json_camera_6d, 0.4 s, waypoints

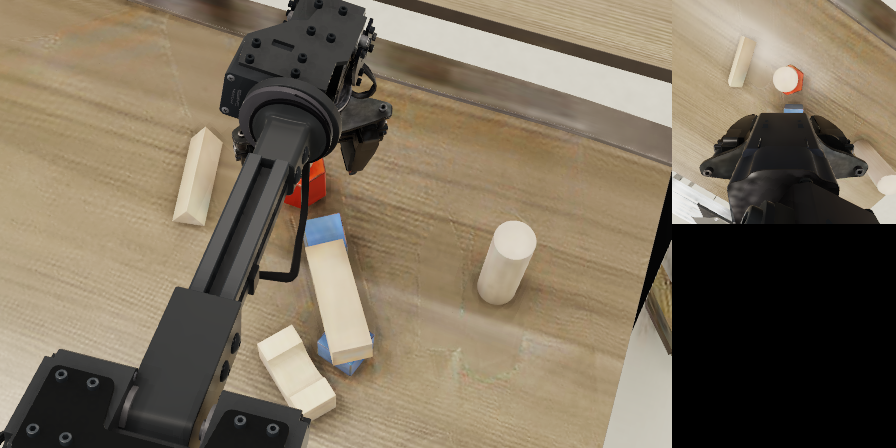R -19 -43 710, -9 37 92, 97 -18 17, 50. Camera 750, 0 -41 -91
{"arm": {"position": [-0.019, -0.043, 0.710], "rotation": [-0.235, -0.909, 0.344, 0.967, -0.185, 0.174], "gripper": 0.050}}

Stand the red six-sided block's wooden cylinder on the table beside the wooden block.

{"arm": {"position": [-0.031, -0.068, 0.732], "rotation": [-0.264, -0.887, 0.378, 0.964, -0.231, 0.131], "gripper": 0.050}}
